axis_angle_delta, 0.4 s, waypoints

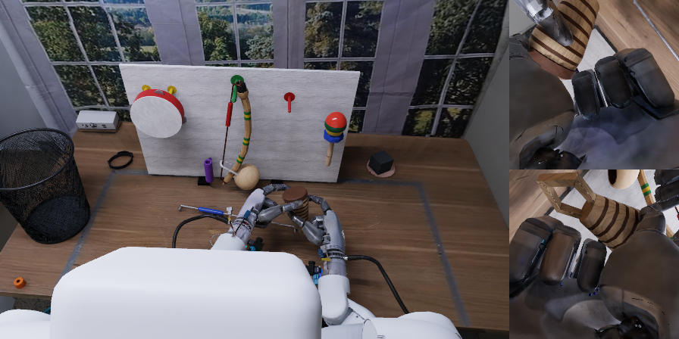R 527 -154 129, 66 74 -16, -74 67 6, 54, tips -51 -137 228, -49 -207 229, -17 -149 123, 4 -150 118, 19 -160 112. L 535 -142 156, 19 -96 -22, 88 26 -39, 61, tips -75 126 226, -79 204 225, -34 144 125, -13 145 122, 3 153 114. Camera -144 -37 954, 71 0 -71, 0 -100 0

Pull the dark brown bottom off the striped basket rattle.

right position: 0.0 0.0 0.0; rotation: 0.26 -0.28 0.93 0.1; gripper: 1.1; thumb: 0.0 0.1 0.0; index: 0.0 0.1 0.0
left position: 1.8 1.5 5.1; rotation: -0.52 -0.85 0.08 0.3; gripper: 1.7
